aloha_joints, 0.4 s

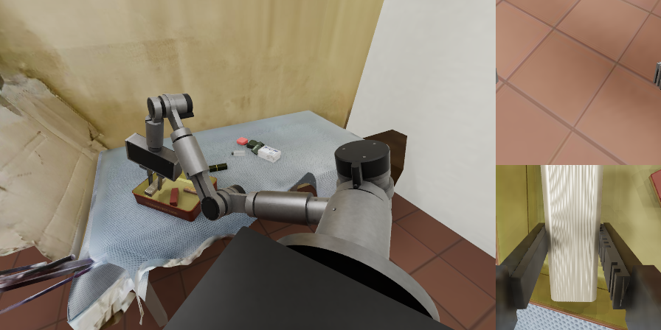R joints 160 -94 -70 -68 -19 115 58, 661 -358 58, 33 0 -94, -92 -22 -33, 27. L joints -79 -88 103 -100 17 44 -21, 589 396 -228, 73 2 -69, 2 -100 -1, 92. Torso joints 400. Base. Head -59 35. Camera 109 -47 536, 42 -70 -58, -86 -52 0
[-1.380, -1.544, 1.806, -1.738, 0.292, 0.768, -0.369, 1.00, 2.791, -1.633, -1.218, -1.187, -0.338, 2.005, 1.015, 0.30, 0.400, 0.000, 0.000, 0.000, -1.036, 0.618]

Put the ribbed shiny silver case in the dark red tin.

[-1.380, -1.544, 1.806, -1.738, 0.292, 0.768, -0.369, 1.00, 2.836, -1.617, -1.205, -1.015, -0.362, 1.976, 1.037, 0.00, 0.400, 0.000, 0.000, 0.000, -1.034, 0.617]
